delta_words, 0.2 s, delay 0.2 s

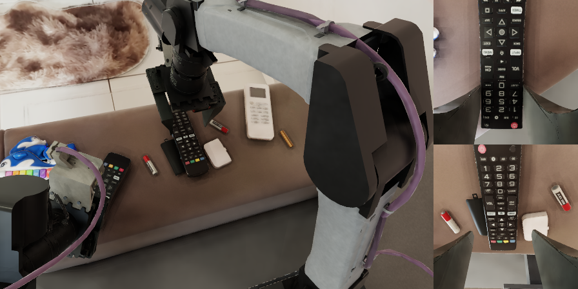R 18 510 306, -5 99 9, 94 2 35, 67. L -144 557 127, 22 72 66, 95 -1 -30, 46. Camera 578, 13 88 45, 99 -15 0

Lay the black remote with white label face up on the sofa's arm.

R down 6 near 5 ccw 1 open 1 L right 0 tipaway 0 open 18
